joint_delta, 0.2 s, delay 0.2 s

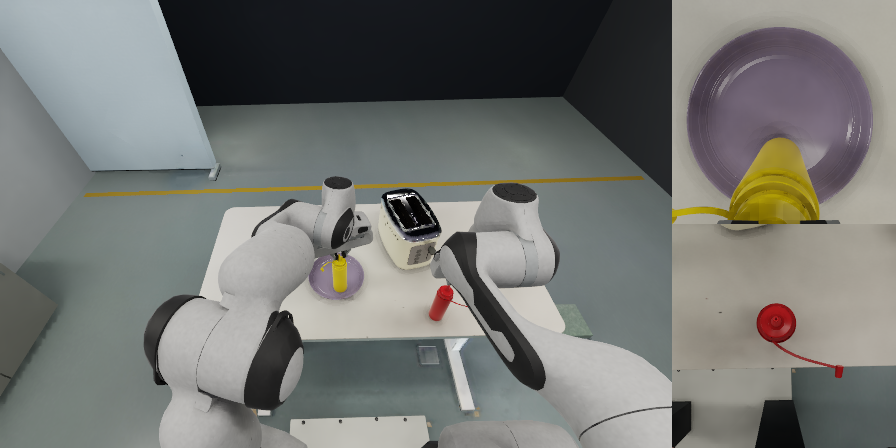R joints 0 -43 1 -143 -1 101 46, 328 -246 313, 1 -3 -100, 0 -100 3, 78. L joints -16 1 -5 -122 -1 121 7, 504 66 182, -3 0 -100, 32 -95 -1, 16. Camera -83 61 961, 68 2 -74, 0 -100 -2

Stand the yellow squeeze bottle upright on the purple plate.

L500498502488508526498484
